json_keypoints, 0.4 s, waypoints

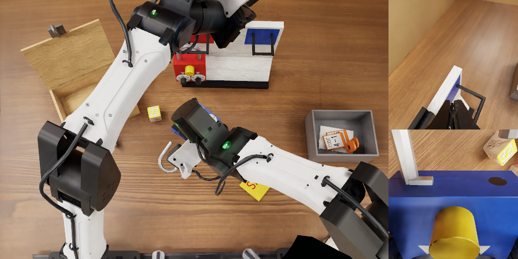R 308 19 99, 57 20 -80, 44 75 50, 76. L 463 -86 291, 37 -77 -51, -90 -43 -2, 0. Camera 12 24 910, 33 0 -94, -2 -100 -1
{"right": {"points": [240.2, -4.4, 194.6, 287.3, -16.8, 74.9, 329.5, 55.3, 122.7]}, "left": {"points": [418.3, 6.9, 353.0, 454.1, -90.2, 291.3, 472.2, -81.7, 291.6]}}

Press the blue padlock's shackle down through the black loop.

{"right": {"points": [238.4, -33.3, 188.3, 312.1, -30.7, 85.7, 348.8, 9.4, 143.9]}, "left": {"points": [419.4, -15.2, 355.6, 451.5, -116.6, 299.1, 469.9, -108.8, 299.2]}}
